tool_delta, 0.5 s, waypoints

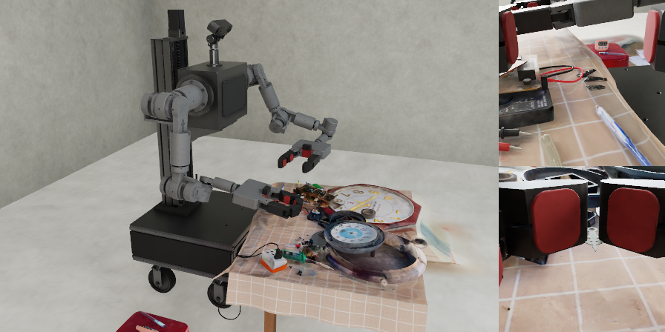R 221 798 1671, 91 14 -39, -40 0 -92, 1. L 205 739 2027, -50 8 -86, -86 5 51, 106. Base. Camera 861, 0 34 94, 100 0 0

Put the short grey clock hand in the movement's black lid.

R504499577508462494499 L500500500500500500499 B500500500
